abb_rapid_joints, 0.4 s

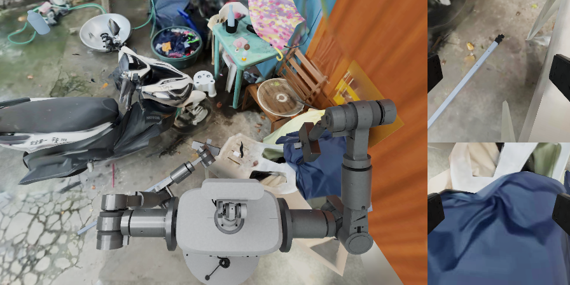R joints 46 100 -95 -108 -157 30 -107, 376 -391 793, -1 1 -100, 100 0 -1, 94. L joints -105 -103 144 -87 16 84 -37, 558 84 512, 49 -10 -86, -29 -95 -5, 94. Camera -120 39 1843, 47 1 -88, 1 -100 -1
T_ROB_R: MoveAbsJ [46.2,100.3,-95.2,-108.3,-156.8,30.4,-107.3], vmax, fine, tool0;
T_ROB_R: g_MoveTo 94.0;
T_ROB_L: MoveAbsJ [-104.9,-103.0,143.8,-86.8,15.7,83.8,-36.7], vmax, fine, tool0;
T_ROB_L: g_MoveTo 94.0;

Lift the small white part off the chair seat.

T_ROB_L: MoveAbsJ [-100.3,-107.6,155.8,-79.9,24.5,67.7,-41.6], vmax, fine, tool0;
